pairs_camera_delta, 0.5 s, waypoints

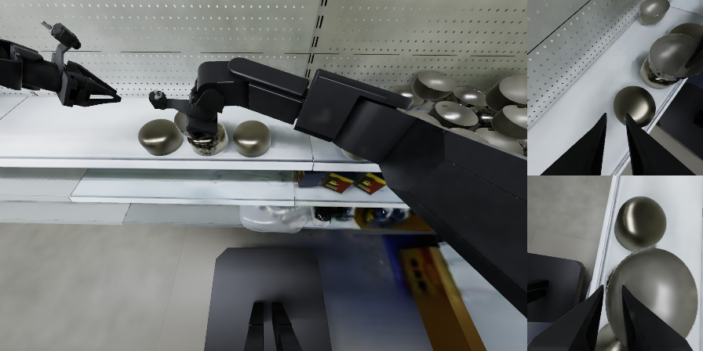R -191 -119 445, -52 36 77, -13 -93 35, 26. L -397 -213 411, 44 -8 89, 64 73 -25, 27. Base. Camera 428, 0 -49 -87

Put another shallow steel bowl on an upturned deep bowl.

R: position x=+20 y=-19 z=-42 rotation rx=-0.8 ry=+2.1 rz=+1.4 grip=+2 | L: position x=+78 y=-17 z=+18 rotation rx=-1.5 ry=+0.4 rz=+1.6 grip=+1 | base forward=+0 left=+0 turn_left=+0.0
